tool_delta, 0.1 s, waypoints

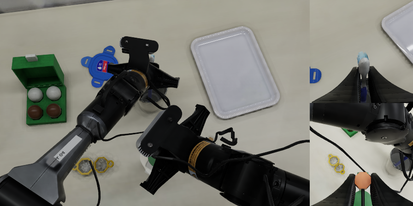R -4 600 131, -56 72 40, 59 0 81, 17. L -10 764 340, 24 77 59, 96 -9 -27, 9. Camera 914, 0 95 31, 100 0 0

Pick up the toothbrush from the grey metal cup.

R463505536479502523494 L500500500499500500493
